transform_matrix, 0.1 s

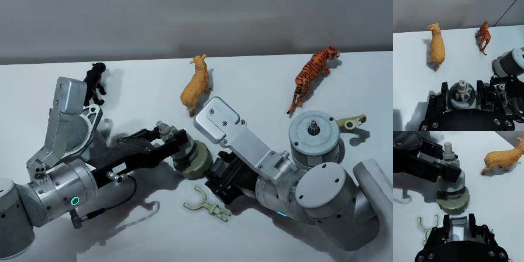R 590 -50 34, 43 66 -62, 84 -54 0, 30. L 621 25 77, 66 -61 -43, -43 -78 46, 45. Camera 299 -208 735, 43 25 -87, 11 -97 -22
right matrix: 0.335 0.839 0.428 0.590 0.516 -0.544 0.662 -0.050 0.788 -0.001 -0.616 0.034; gripper: 0.030
left matrix: 0.616 -0.426 0.663 0.621 0.123 -0.779 -0.615 0.025 0.778 0.460 -0.427 0.077; gripper: 0.045

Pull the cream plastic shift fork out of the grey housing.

right matrix: 0.335 0.839 0.428 0.590 0.518 -0.544 0.661 -0.051 0.788 0.001 -0.616 0.034; gripper: 0.025
left matrix: 0.616 -0.427 0.662 0.621 0.117 -0.782 -0.613 0.025 0.779 0.455 -0.432 0.077; gripper: 0.040
